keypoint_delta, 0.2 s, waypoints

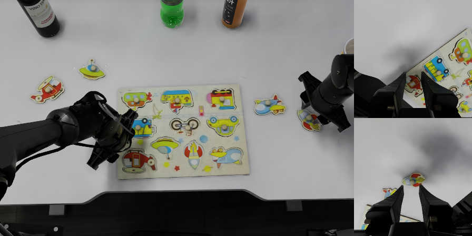R 310 806 291, 0 100 1, 52 0 -85, 34. L -132 819 213, 3 100 2, 58 -3 81, 33. Camera 853, 0 95 32, 100 0 0

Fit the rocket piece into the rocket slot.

R504530500501501500496500497 L499508499501499505494499499
